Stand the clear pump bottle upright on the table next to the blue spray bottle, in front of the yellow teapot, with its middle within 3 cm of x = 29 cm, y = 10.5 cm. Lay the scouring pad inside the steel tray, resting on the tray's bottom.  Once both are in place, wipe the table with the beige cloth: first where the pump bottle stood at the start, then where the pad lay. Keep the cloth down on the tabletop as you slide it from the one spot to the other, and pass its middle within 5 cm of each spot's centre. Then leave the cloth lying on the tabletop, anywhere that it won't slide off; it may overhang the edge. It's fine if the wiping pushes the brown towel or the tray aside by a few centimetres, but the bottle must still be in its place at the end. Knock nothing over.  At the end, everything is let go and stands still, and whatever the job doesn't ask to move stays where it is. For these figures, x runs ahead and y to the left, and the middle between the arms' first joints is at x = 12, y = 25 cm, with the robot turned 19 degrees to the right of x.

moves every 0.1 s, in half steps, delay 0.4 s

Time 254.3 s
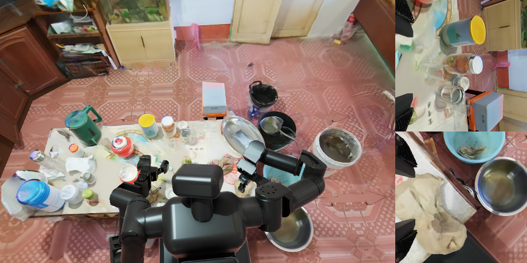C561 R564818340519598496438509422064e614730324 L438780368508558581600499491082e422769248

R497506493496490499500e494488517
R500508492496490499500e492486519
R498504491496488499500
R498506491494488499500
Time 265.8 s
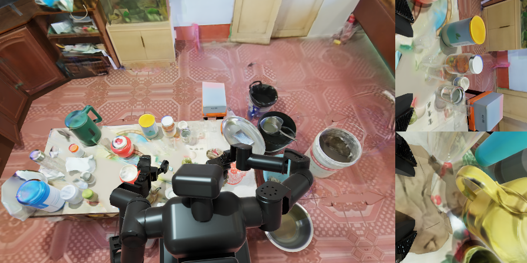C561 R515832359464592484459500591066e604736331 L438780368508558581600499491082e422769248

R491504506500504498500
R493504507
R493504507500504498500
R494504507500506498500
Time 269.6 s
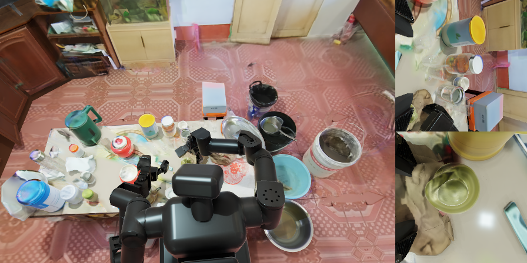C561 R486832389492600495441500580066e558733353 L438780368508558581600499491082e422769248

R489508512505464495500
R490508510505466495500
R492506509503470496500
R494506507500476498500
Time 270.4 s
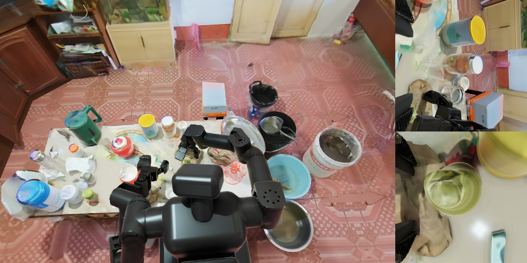C561 R480833394499600498409500542067e546731354 L438780368508558581600499491082e422769248

R492506498500486500500
R496506497500492500500
R500506498
R501506496
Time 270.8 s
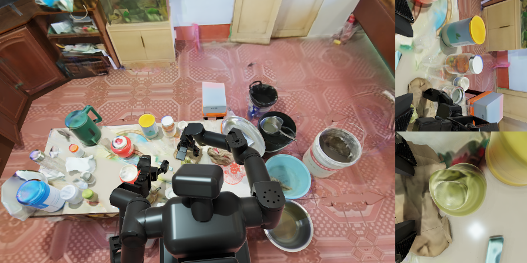C561 R478833395499600498405500531067e543731353 L438780368508558581600499491082e422769248

R501506496
R501506496
R501506496
R501506496
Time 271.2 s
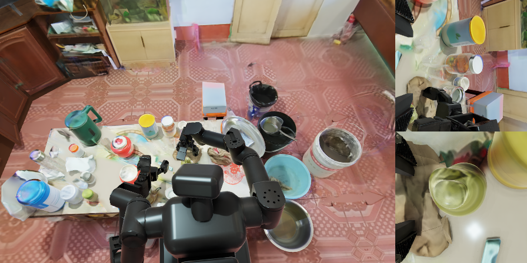C561 R477833395499600499404500527067e541731352 L438780368508558581600499491082e422769248

R501506496498498500506
R501490496
R503474496
R504452499
R505434505
R525442515502500502490
R546458524502500500491
R550470525500500500493
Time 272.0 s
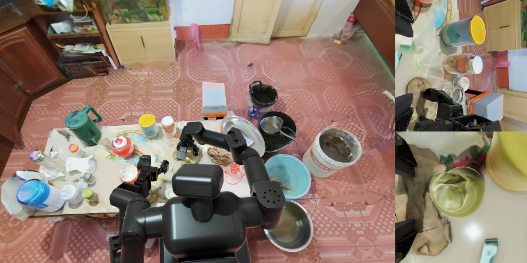C561 R478830395500600497403501526064e543730353 L438780368508558581600499491082e422769248

R549478522500500502487
R558486524500500502489e545500501
R560490525498502500492e539504498
R555498519496504501486
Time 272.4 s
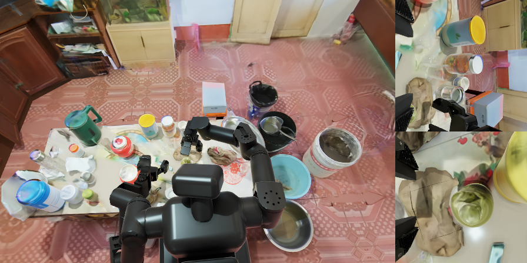C561 R485821398500600498404500527056e552726356 L438780368508558581600499491082e422769248

R561504523498504502488
R565506523498506502491
R565506521498504502486
R563506521496504501488
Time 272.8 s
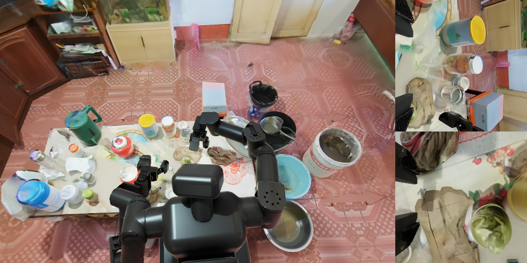C561 R497819403499600497404500528044e560725356 L438780368508558581600499491082e422769248

R561508521496506499492
R538504514
R531504508500502500488
R529504508498502502489
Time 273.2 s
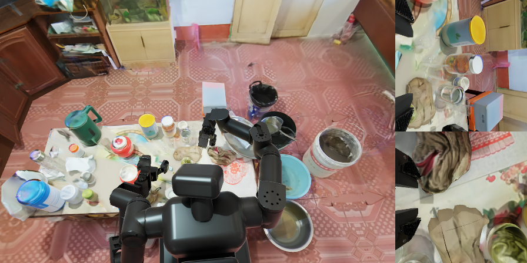C561 R510820407498600496405500530029e566725356 L438780368508558581600499491082e422769248

R533504509498502500491
R525502507
R519502506
R519502506
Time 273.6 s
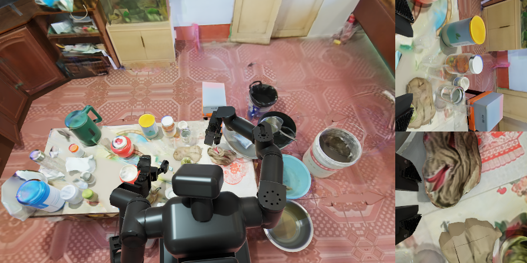C561 R518821410498600495406500533019e568724356 L438780368508558581600499491082e422769248

R515500505498502500500
R513500505
R509500504
R508500502
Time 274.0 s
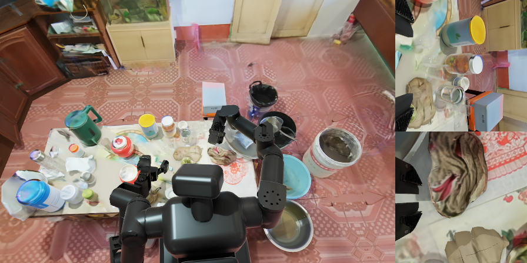C561 R522822412498600494406500534013e569724355 L438780368508558581600499491082e422769248

R506500501
R504500501
hold
hold
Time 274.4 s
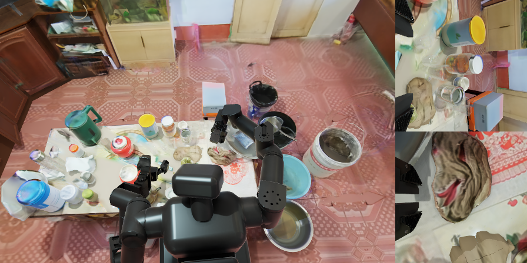C561 R525822413498600493406500535013e569724356 L438780368508558581600499491082e422769248

hold
hold
hold
hold
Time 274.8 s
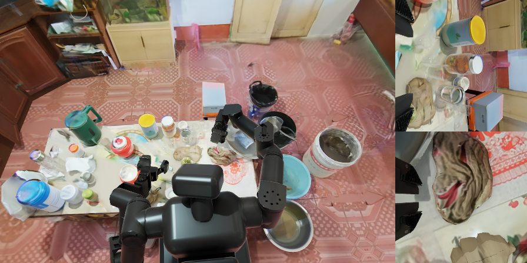C561 R526822413498600493406500535013e568725355 L438780368508558581600499491082e422769248

R500514502
R500530500
R501548494
R502554492498498500500
R489534475498484500500
R483512464500474498500
R472502456500466500500
R468500455500466502500
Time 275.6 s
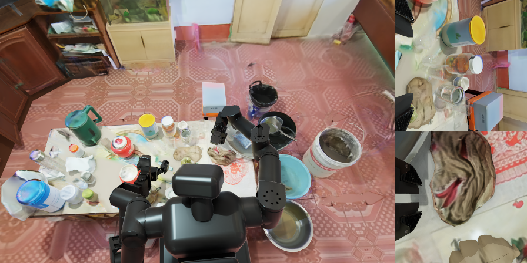C561 R525828413497600494406500534013e565727355 L438780368508558581600499491082e422769248

R473500454500466502500
R477500452500466500500
R477498452500466500500
R477498452500466500500
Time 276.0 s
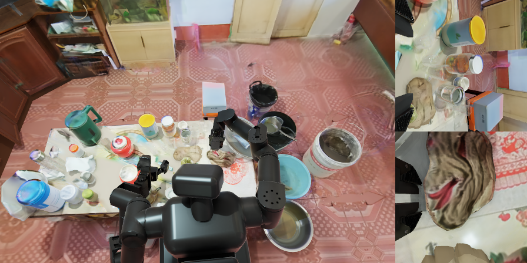C561 R521831406499600493401500515013e564728355 L438780368508558581600499491082e422769248

R481498453500468500500
R481498453498468500500e507506497
R486500456498470500500e507508497
R483500456500474502500
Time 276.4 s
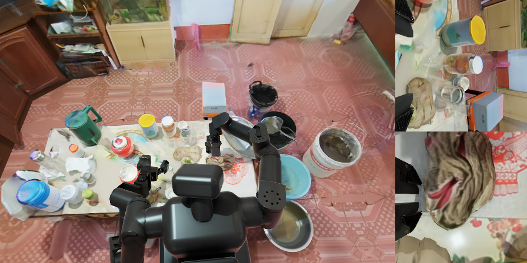C561 R516831397501600493400500491013e566726355 L438780368508558581600499491082e422769248

R486478477500484502500
R493456496
R503434523500500500511
R510426533502500502511
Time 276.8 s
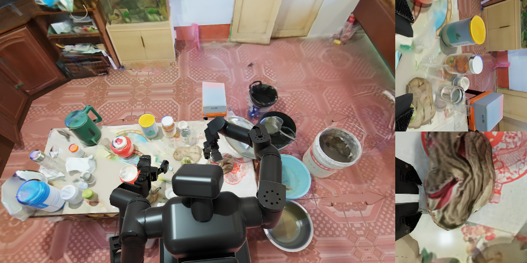C561 R513831388503600494405501469013e567726355 L438780368508558581600499491082e422769248

R518436540502502502528
R527450540502502500523
R528460541502502498536
R528460542500502500526
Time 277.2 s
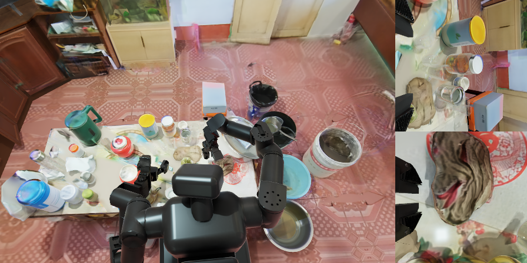C561 R513822388503600492407500464018e569722356 L438780368508558581600499491082e422769248

R526460542500500500537
R527458540502500500527
R517476526502502500518
R506492511502502500508
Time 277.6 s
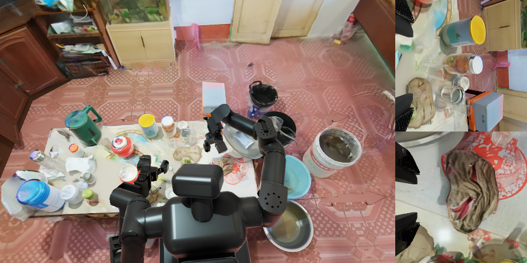C561 R518812395503600493406500465051e570717357 L438780368508558581600499491082e422769248

hold
hold
hold
hold
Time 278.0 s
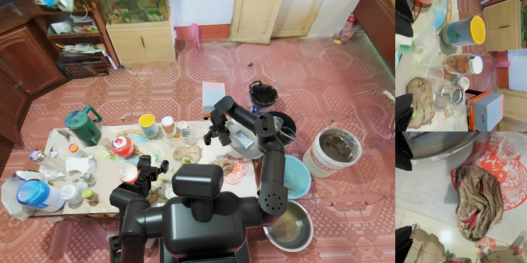C561 R522806401503600493406500465082e568713358 L438780368508558581600499491082e422769248

hold
hold
hold
hold
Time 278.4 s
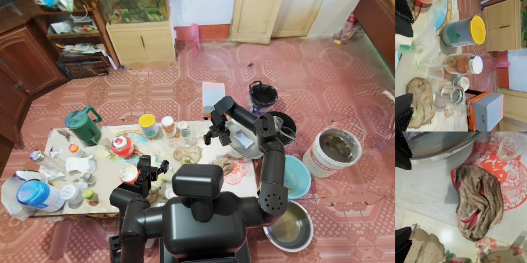C561 R522806401503600494406500465083e568713358 L438780368508558581600499491082e422769248

hold
hold
hold
hold
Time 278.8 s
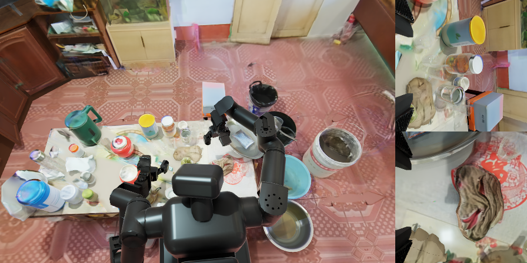C561 R522806401503600494406500465083e568713358 L438780368508558581600499491082e422769248

hold
hold
hold
hold
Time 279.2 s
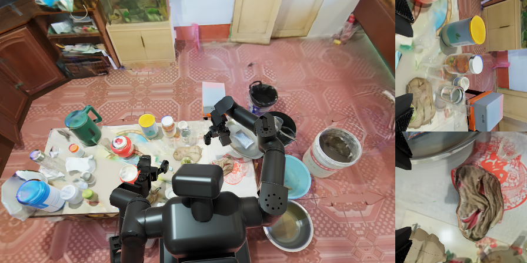C561 R522806401503600494406500465083e568713358 L438780368508558581600499491082e422769248

done
